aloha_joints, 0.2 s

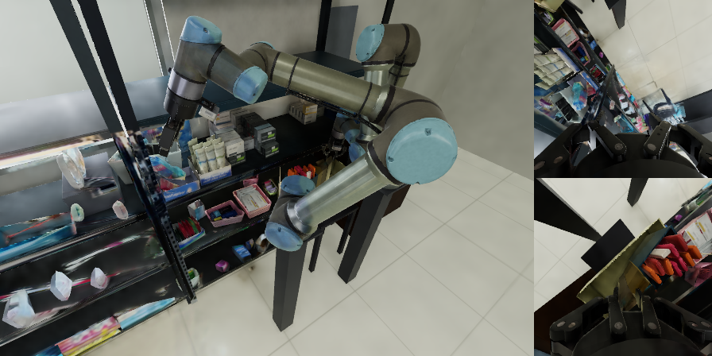R joints 70 -73 158 -186 -90 24, 334 -251 -56, 18 -6 -98, 68 73 8, 38. L joints 130 -126 113 -103 -83 -16, 155 621 409, 24 38 -89, -85 53 0, 88. Camera -482 711 785, 65 -42 -64, -54 -84 1
[2.268, -2.193, 1.969, -1.805, -1.447, -0.272, 1.00, 1.229, -1.271, 2.749, -3.241, -1.575, 0.426, 0.43]

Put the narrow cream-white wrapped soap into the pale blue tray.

[2.268, -2.193, 1.969, -1.805, -1.447, -0.272, 1.00, 1.467, -1.194, 2.735, -3.298, -1.574, 0.175, 0.42]
